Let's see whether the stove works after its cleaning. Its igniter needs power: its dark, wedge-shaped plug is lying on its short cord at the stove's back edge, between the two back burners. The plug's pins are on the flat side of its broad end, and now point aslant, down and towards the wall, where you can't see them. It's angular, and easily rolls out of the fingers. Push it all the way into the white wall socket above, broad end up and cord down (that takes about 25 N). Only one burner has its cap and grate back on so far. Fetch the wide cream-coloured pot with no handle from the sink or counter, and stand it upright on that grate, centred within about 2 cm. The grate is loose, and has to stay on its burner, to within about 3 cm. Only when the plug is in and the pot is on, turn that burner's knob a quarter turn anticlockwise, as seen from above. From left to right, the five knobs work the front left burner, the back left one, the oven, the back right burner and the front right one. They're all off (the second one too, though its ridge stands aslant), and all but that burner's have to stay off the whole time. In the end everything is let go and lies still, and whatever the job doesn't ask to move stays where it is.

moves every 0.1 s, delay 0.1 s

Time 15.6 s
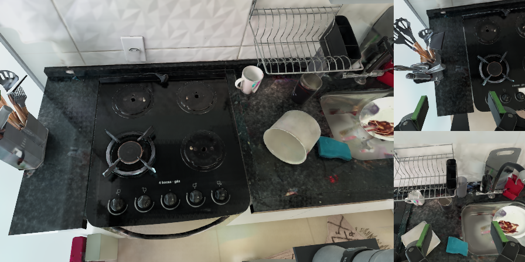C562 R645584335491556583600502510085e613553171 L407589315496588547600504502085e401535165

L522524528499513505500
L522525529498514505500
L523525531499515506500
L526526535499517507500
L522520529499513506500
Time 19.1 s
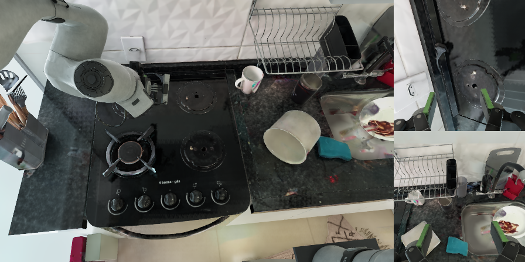C562 R645584335491556583600502510085e613553171 L463661378510580560492560421063e416536275

L521528547512523510495
L521527544512523510492
L519526544512522510495
L514518534509515507500
L512517531506508503500
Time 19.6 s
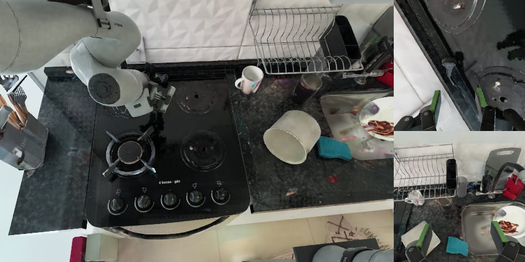C562 R645584335491556583600502510085e613553171 L468671391516573566461566436051e418550286

L511515527504504501500
L511513525504503501500
L509510520503503501500
L508509517503503500500
L508508515502502500500
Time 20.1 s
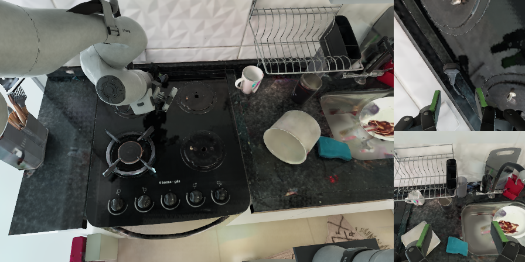C562 R645584335491556583600502510085e613553171 L470677398518571568458568440051e419558291

L507508514
L506507513
L506508512
L506507511
L506507511
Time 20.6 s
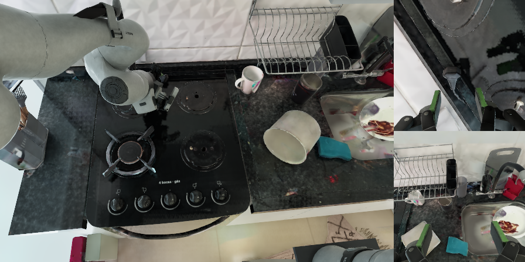C562 R645584335491556583600502510085e613553171 L471680401518571569457568441051e419562293

L505505509
L505503507
L504501505
L504500504
L504499504
